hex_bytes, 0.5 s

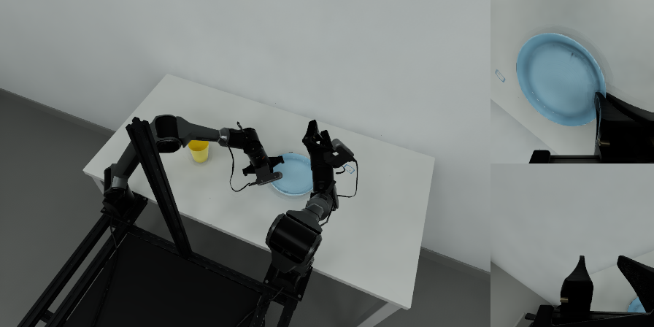R 212 763 668, 4 -14 99, 64 76 9, 59. L 81 1038 689, 31 95 6, -93 32 -17, 4. Camera 1069, 0 81 58, 100 0 0

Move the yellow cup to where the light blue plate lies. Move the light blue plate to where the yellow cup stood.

7F78017FD8027FF7FF6A980182E88D800800800FFF
